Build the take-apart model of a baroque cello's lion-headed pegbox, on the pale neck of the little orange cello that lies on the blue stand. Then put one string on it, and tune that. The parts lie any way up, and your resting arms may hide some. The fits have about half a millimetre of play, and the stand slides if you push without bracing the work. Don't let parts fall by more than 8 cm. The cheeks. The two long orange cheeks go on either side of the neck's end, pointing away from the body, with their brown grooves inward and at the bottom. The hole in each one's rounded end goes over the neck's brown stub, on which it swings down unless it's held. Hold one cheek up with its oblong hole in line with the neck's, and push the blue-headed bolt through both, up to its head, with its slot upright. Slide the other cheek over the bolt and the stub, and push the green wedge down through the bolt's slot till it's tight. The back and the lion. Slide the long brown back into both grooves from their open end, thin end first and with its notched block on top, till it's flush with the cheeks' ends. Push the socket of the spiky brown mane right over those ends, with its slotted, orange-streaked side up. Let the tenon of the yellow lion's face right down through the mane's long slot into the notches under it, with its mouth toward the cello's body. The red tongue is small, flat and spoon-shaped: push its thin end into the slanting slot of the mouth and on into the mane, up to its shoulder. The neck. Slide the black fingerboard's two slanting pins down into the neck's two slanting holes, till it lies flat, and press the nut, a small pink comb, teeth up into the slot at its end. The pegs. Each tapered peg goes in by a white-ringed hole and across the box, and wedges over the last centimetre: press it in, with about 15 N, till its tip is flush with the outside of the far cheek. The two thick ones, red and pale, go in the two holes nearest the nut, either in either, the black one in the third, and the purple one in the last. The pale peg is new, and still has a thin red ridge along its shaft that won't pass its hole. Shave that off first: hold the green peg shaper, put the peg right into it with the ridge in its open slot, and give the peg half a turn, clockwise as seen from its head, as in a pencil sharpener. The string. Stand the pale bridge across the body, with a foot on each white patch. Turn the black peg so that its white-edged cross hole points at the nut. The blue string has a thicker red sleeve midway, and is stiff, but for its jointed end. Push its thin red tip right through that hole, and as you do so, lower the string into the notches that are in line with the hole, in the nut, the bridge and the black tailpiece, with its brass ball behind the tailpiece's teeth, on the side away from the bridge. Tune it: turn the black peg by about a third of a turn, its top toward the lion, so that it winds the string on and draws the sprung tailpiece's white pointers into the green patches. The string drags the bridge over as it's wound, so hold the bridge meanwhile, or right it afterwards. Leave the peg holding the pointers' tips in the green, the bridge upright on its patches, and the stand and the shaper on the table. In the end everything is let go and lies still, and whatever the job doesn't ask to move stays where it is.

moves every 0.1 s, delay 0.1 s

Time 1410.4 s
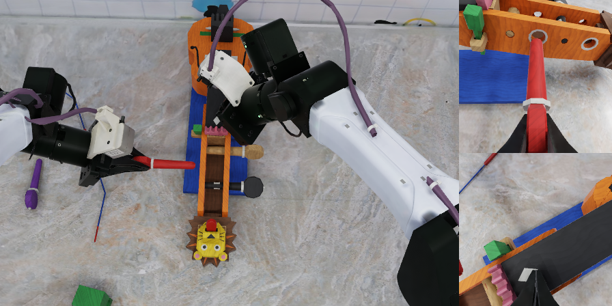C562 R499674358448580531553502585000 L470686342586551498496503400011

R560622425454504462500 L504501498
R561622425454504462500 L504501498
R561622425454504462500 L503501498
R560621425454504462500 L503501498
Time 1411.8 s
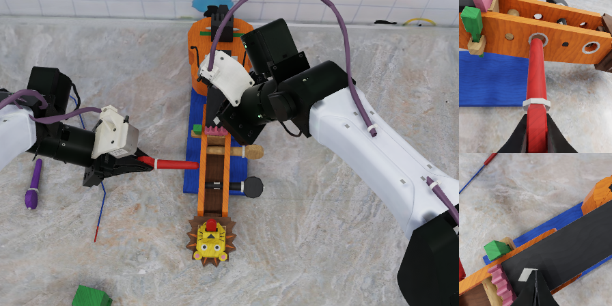C562 R499674358448580531553502585000 L471686342586550498496502400011

R560621425454504462500 L500502499
R560621425454504462500 L501502499
R560622425454504462500 L500502499
R560621425454504462500 L500502499
R561622425454504462500 L500502499
R560622425454504462500 L500502499
R560622425454504462500 L500502499
R560622425454504462500
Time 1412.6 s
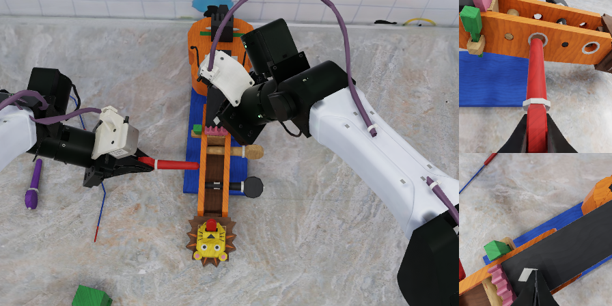C562 R499674358448580531553502585000 L472686342587550497496502400011

R560622425454504462500
R560621425454504462500
R560621425454504463500
R561622425454504462500
R560622425454504462500
R560622425454504462500
R560622425454504462500
R560622425454504462500
R561621425454504462500
R561622425454504462500 L501502500
R560622425454504462500 L501503499
R560622425454504462500 L501503499
R560621425454504462500 L502502499
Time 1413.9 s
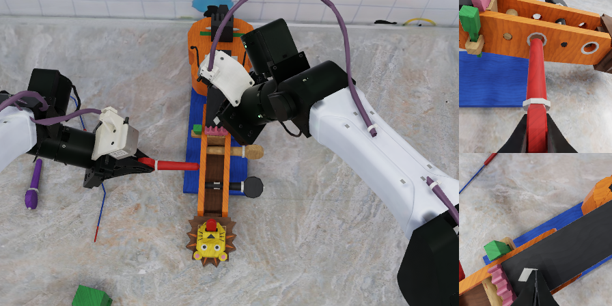C562 R499674358448580531553502585000 L472686342587550497496501400011

R560621425454504462500 L503500500
R560622425454504462500 L504500501
R561622425454504462500 L504499500
R561622425454504462500 L506500500
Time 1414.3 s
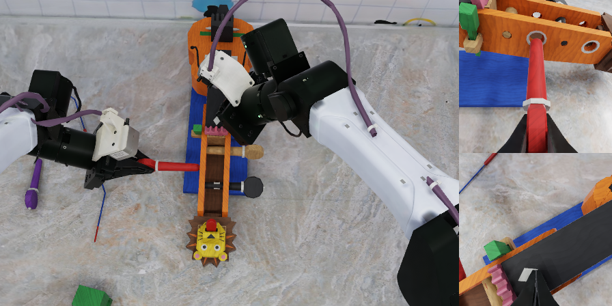C562 R499674358448580531553502585000 L472687342587550497496501400011

R560622425454504462500 L507500500
R560621425454504462500 L508499500
R560621425454504462500 L508498500
R560622425454504462500 L507499500
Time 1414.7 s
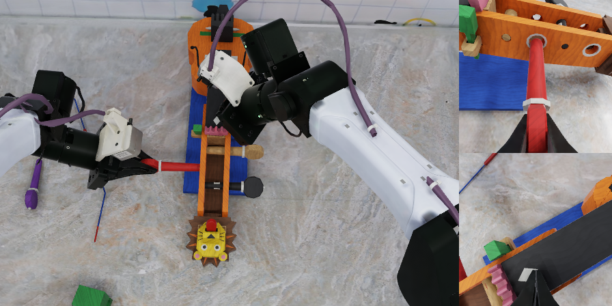C562 R499674358448580531553502585000 L474687342587549497496501400011

R560621425454504462500 L504499500
R560622425454504462500 L502499500
R560622425454504462500
R560621425454504463500
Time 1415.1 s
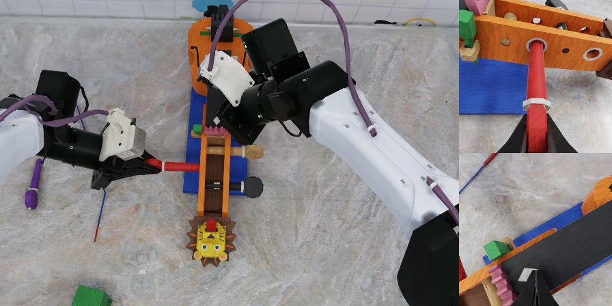C562 R499674358448580531553502585000 L475687342587549497496501400011

R561622425454504462500
R561622425454504462500
R560622425454504462500
R560622425454504463500
R560622425454504462500
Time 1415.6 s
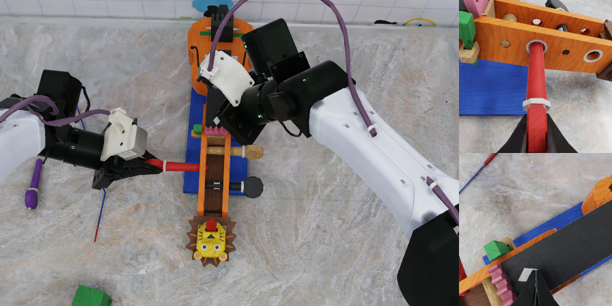C562 R499674358448580531553502585000 L475687342587549497496500400011

R560622425454504462500
R560622425454504462500 L503500502
R560622425454504462500 L506500505502499502490
R560621425454504462500 L512500505502499502490
R561622425454504462500 L515500504
R561622425454504462500 L517500503
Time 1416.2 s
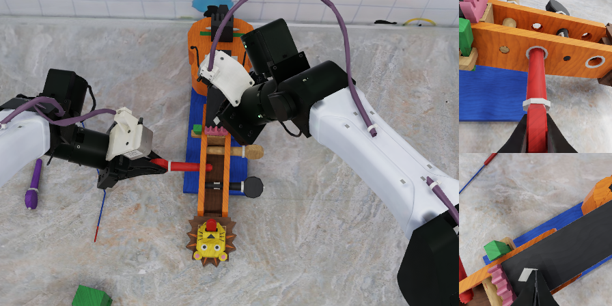C562 R499674358448580531553502585000 L478687342587549496496500400011

R560622425454504462500 L518500502502499500490
R560622425454504462500 L515499500502500499490
R561621425454504462500 L513498498501502498490
R560622425454504462500 L512497498501503498490
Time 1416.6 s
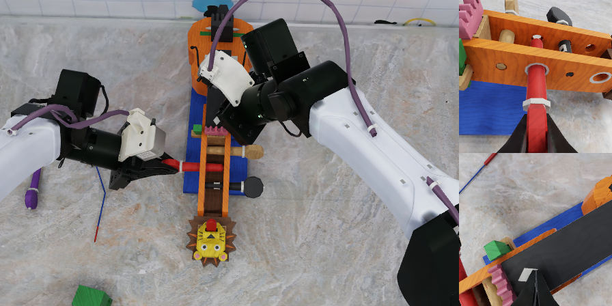C562 R499674358448580531553502585000 L482686341587549497496501400011

R560622425454504462500 L513496497501503498490
R560622425454504462500 L515496497501503498490
R560621425454504463500 L516496496501503497490
R560621425454504463500 L514496496501503497490
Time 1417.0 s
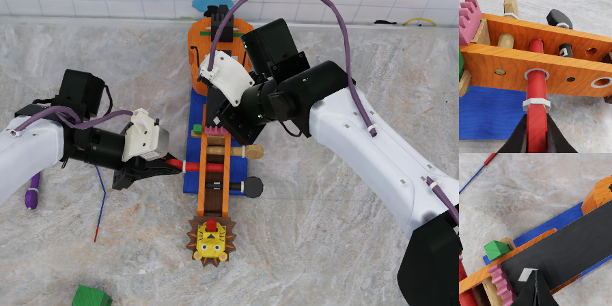C562 R499674358448580531553502585000 L483686341587549497496501400011

R560622425454504462500 L513496496501504497490
R549619426455502467500 L519492494502506495490
R538617427456500471500 L524487491502508492490
R528615427457497474500 L528484489503509490490
R518612427458495478500 L532481486503511489490
R518612427459495477500 L536479484503512487490
R518611426459495477500 L539477482503514486490
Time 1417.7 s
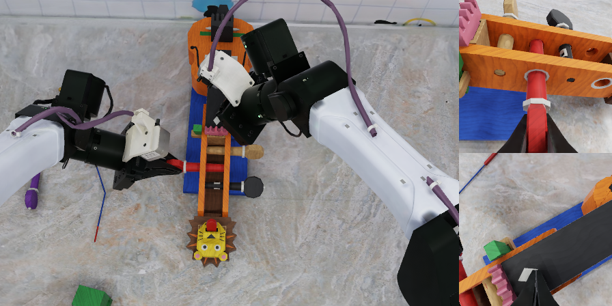C562 R499674358448580531553502585000 L484686341587549497495502400011

R518612427459495477500 L535478482502513486490
R519613427459496477500 L534478482502513487490
R519613427459496477500 L535477485510513486490
R519613427459496477500 L535476488518513486490
R519613426458496477500 L535476486521513486490
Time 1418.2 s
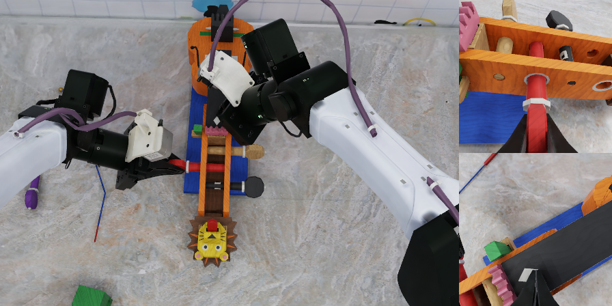C562 R499674358448580531553502585000 L484686341587549499495505400011

R519613427458496477500 L535477484521513486490
R518613427458496477500 L534477482515514487490
R519613427458496477500 L534478480509514488490
R519612426459496477500 L532480477496514489490
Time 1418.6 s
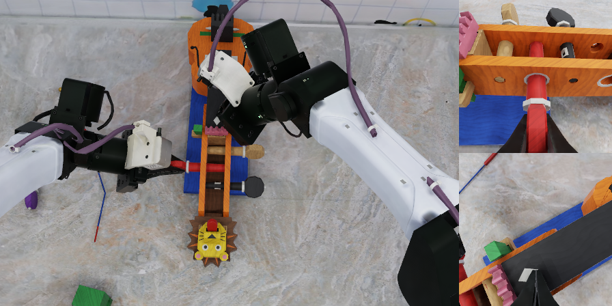C562 R499674358448580531553502585000 L484686342587548505496517402011

R519611427459496477500 L530481474486513489490
R519613427458496476500 L530480475481513489490
R519613427458496476500 L530479477478513488490
R519612427458496477500 L531479481480513487490
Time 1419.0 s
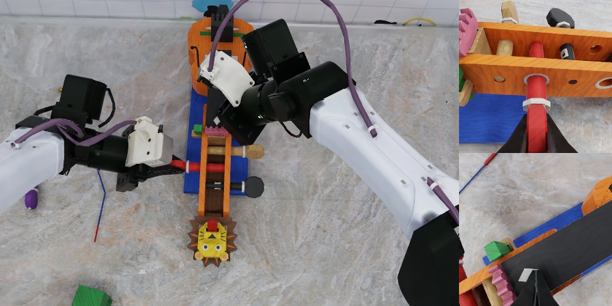C562 R499674358448580531553501585000 L484686341586551499496505400011

R519610427459496477500 L532480483483512486490
R519610427459496477500 L534479485492513485490
R519612427458496477500 L535479487500513484490
R519613427458496476500 L535479486505513483490
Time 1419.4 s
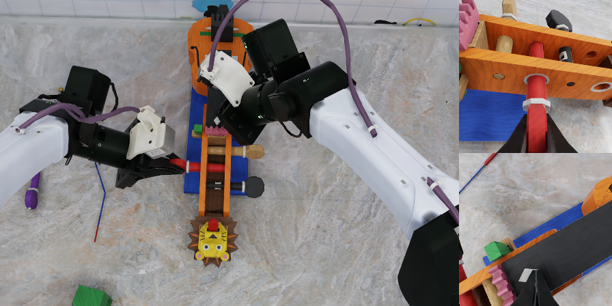C562 R499674358448580531553501585000 L484686341586552495496498400011

R518612427458496476500 L534479485509513483490
R519611427459496477500 L534479484508513483490
R519609426459496477500 L533479482506513484490
R537614427457499470500 L522487489503508491490
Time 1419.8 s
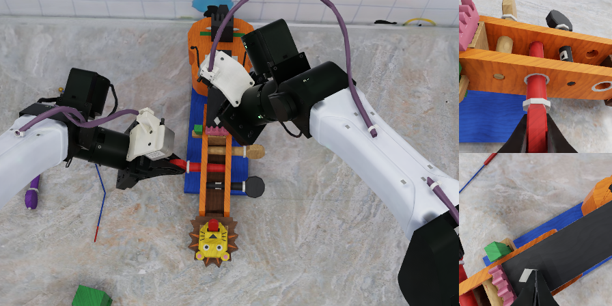C562 R499674358448580531553501585000 L485686341586550497496501400011

R555621427455503464500 L511496495501504496490
R560621428455504463500 L504499499501501498490
R563621428454505463500 L496503502500499500490
R563622427454505463500 L497503502
R562621427454504463500 L498503502
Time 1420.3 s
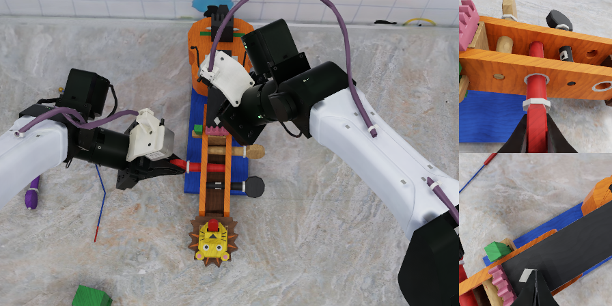C562 R499674358448580531553501585000 L485686341586550497496501400011

R561622426454504463500 L498502502
R561622426454504463500 L498502501
R561621426454504463500 L498503501
R561622426454504463500 L498503502
R561622426454504463500 L498502501
R561622426454504463500 L499502501
R561621426454504463500 L499502500
R561622426454504463500 L500502500
R561622426454504463500 L500502500
R561621426454504463500 L500502500
R561622426454504463500 L500502500
R561621426454504463500 L500502500
R561622426454504463500 L500502500
R561622426454504463500 L500502500
R561622426454504463500
R561622426454504463500 L500502500
R561622426454504463500
R562622426454504463500
R561621426454504463500
R561622426454504463500
R561622426454504463500
R561622426454504463500
R561621426454504463500
R561622426454504463500 L499500501
R561622426454504463500 L497499503500499500490
R561622426454504463500 L497499503501499500514
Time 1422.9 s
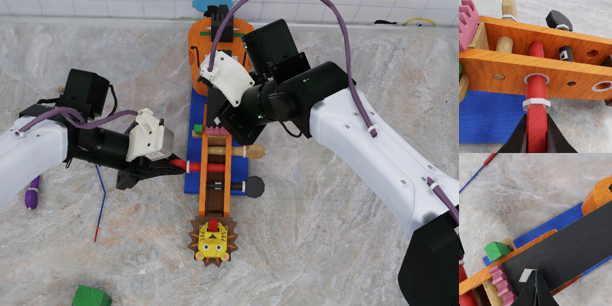C562 R499674358448580531553501585000 L485686341587550497496501400011

R561621426454504463500 L497499503501499500509
R561622426454504463500 L497499503501499501507
R561622426454504463500 L497497503
R561621426454504463500 L486490497500500501500
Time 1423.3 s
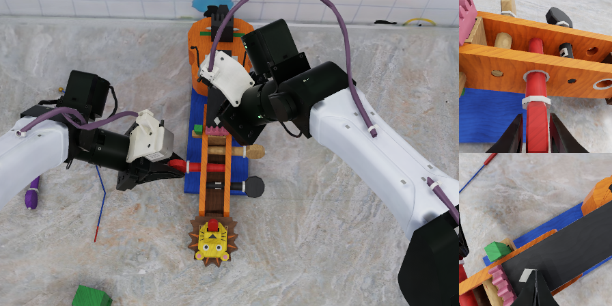C562 R499674358448580531553501585000 L485687341587550496495501400020

R561622426454504463500 L475484491498502501500
R561622426454504463500 L465477492
R561621426454504463500 L462468494
R561622426454504463500 L460466502500497500511
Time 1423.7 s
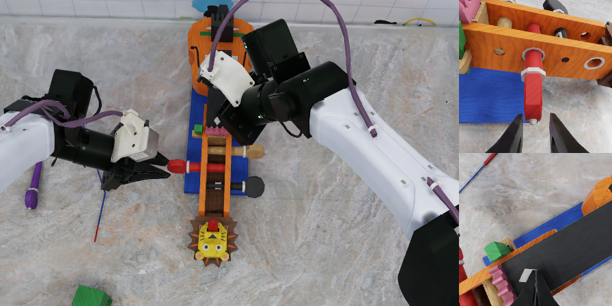C562 R499674358448580531553501585000 L475685342586551497496501400020

R561622426454504463500 L458468506499492501511
R561622426454504463500 L458478506497479502507
R561622426454504463500 L458485506496467504500
R561622426454504463500 L459491497495460506500
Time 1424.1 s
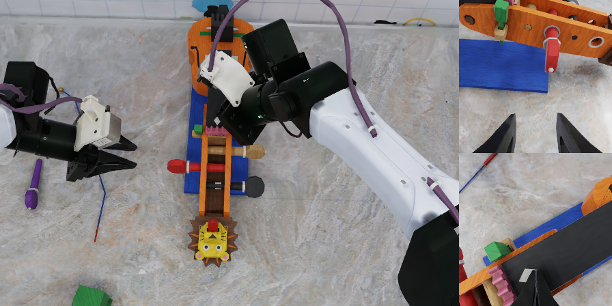C562 R499674358448580531553501585000 L462684343584553508512496401030

R562622426454504463500 L458491499496457508500
R561621426454504463500 L456494502496456509500
R561622426454504463500 L453498503495455509500
R561622426454504463500 L452500502495454509500
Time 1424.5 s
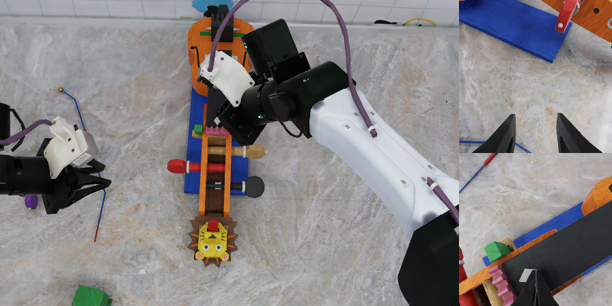C562 R499674358448580531553501585000 L449688336569564535553488416030

R561622426454504463500 L450501501495454509500
R561622426454504463500 L449500500496453509500
R561622426454504463500 L447500500497453509500
R561622426454504463500 L448499498497453510500
